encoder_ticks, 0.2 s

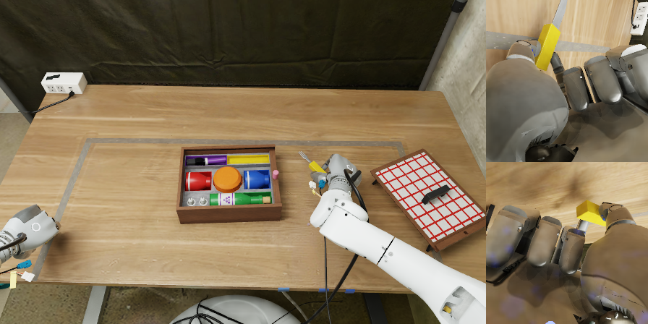R joints -32 -48 -53 -109 21 -64 -39, 611 -237 50, 38 23 -89, -56 83 -3, 16, tips -60 -152 225, -58 -178 226, -31 -147 129, -10 -149 125, 9 -156 118. L joints 104 62 -24 -105 85 -15 6, 412 499 53, 36 55 -76, 89 -46 8, 17, tips -48 152 215, -48 179 218, -20 149 122, 1 151 118, 20 157 110. Camera 26 -13 889, 59 0 -80, -1 -100 0
1681,1504,1446,806,2285,1322,1605,16,-60,-152,225,-58,-178,226,-31,-147,129,-10,-149,125,9,-156,118,3236,2754,1773,856,3018,1878,2121,17,-48,152,215,-48,179,218,-20,149,122,1,151,118,20,157,110

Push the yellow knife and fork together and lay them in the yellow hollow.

1660,1404,1439,723,2271,1413,1642,0,-60,-152,225,-58,-178,226,-31,-147,130,-10,-149,125,9,-156,117,3252,2743,1723,851,2941,1823,2164,0,-48,152,216,-48,179,218,-20,150,122,1,151,118,20,157,110
